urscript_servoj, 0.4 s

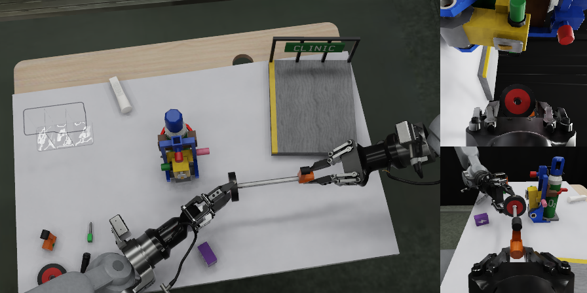R joints -1 25 -59 75 52 19 -64, 444 -198 109, 0 86 -50, 100 0 0, 21. L joints 17 -44 68 -91 -141 1 38, 442 -41 104, 49 -87 1, 2 2 100, 60. Camera 107 29 1270, 35 -5 -94, -14 -99 0
servoj([-0.0123, 0.4443, -1.0265, 1.3109, 0.9096, 0.3289, -1.1225]) # right
rq_move(194) # right
servoj([0.2979, -0.7648, 1.1826, -1.5929, -2.4588, 0.0203, 0.6667]) # left
rq_move(82) # left

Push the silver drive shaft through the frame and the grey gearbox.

servoj([-0.0123, 0.4432, -1.0265, 1.3109, 0.9096, 0.3273, -1.1218]) # right
rq_move(255) # right
servoj([0.2989, -0.7890, 1.1812, -1.5973, -2.4615, -0.0012, 0.6475]) # left
rq_move(201) # left
